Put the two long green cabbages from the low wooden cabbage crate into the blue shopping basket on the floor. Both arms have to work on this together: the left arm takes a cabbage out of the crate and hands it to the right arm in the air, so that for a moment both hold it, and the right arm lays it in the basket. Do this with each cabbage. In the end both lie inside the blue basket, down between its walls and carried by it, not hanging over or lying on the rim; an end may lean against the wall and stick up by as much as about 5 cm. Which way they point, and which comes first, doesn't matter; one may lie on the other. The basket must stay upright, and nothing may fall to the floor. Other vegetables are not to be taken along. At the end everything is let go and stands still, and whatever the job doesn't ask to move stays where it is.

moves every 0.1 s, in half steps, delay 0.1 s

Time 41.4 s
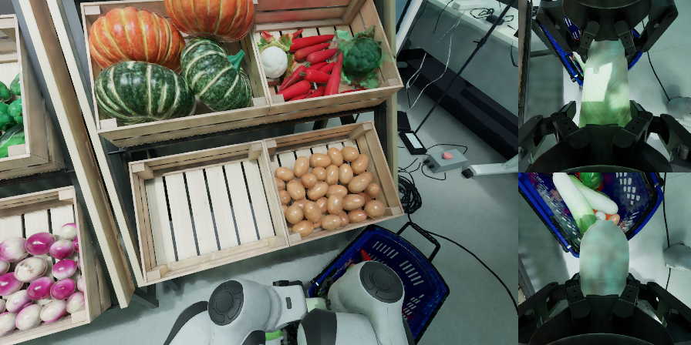C552 R554691273499600499510499401060e547648157 L531690273551586506511501401085e432649171

R520494510503496500490 L461458487
R535496514503492500490 L447442481
R538498515503490500490 L450450479496504505500
R558504522503482500490 L452454478497504507500
R576508529503476500490 L455462478497506507500
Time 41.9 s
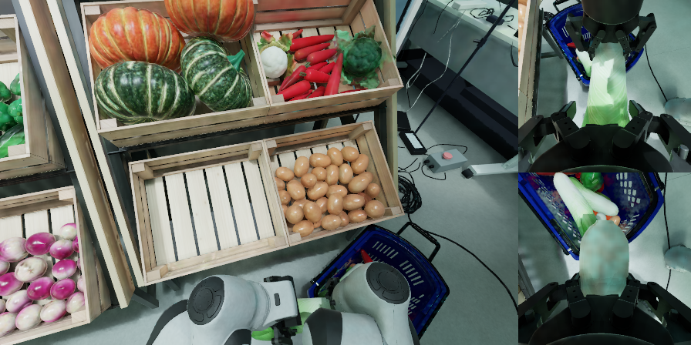C552 R557692273499600500511500401060e548648157 L525680274553585507512501401085e430650169

R582512532501476502490 L458470479496506508500
R593514536500474500490 L458474483497506510500
R599514542500472500490 L461478484497506510500
R603512547502470499490 L462480485497506510500
R580504543502476499490 L468490486498506511500
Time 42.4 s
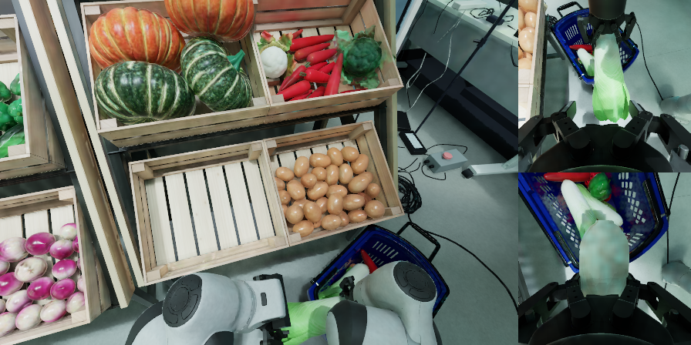C552 R571695276498600500523501403060e550648159 L519671272554584507513500401085e429650167

R583504543502476499490 L469492488498506511500
R586504544502474499490 L469494488498506511500
R596504547502470499490 L466492487498506511500
R582502542500476500490 L472498488499506513500
R586504544500476500490 L472498488499506513500
